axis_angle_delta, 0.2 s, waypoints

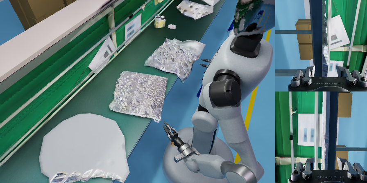R 200 -589 8, 100 7 0, 1 -1 -100, 49. L 215 144 7, 88 -47 0, 0 0 100, 48. Camera 47 786 1119, 32 -55 -77, -86 -50 0

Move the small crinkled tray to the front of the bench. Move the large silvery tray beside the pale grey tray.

right position: 0.0 0.0 0.0; gripper: 5.0
left position: 0.0 0.0 0.0; rotation: 0.99 -0.01 -0.16 0.1; gripper: 4.9
